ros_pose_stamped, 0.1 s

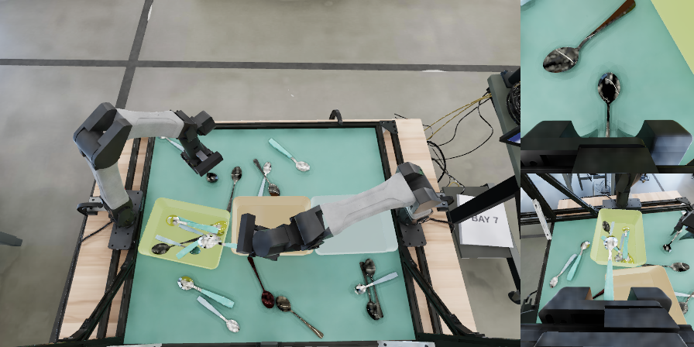R -123 30 135, 7 65 -76, 99 -12 -1, 17. L 222 249 16, -15 -15 -98, -66 75 -2, 37. Camera -297 19 1019, 42 0 -91, -1 -100 -1
right_pose: {position: {x: -0.1233, y: 0.0298, z: 0.1347}, orientation: {x: -0.703, y: -0.620, z: -0.260, w: 0.234}}
right_gripper: {position: 0.0168}
left_pose: {position: {x: 0.2221, y: 0.2495, z: 0.0156}, orientation: {x: 0.351, y: -0.931, z: 0.044, w: 0.094}}
left_gripper: {position: 0.0368}

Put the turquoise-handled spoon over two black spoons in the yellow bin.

right_pose: {position: {x: -0.1087, y: 0.0653, z: 0.1300}, orientation: {x: -0.705, y: -0.620, z: -0.256, w: 0.230}}
right_gripper: {position: 0.0002}
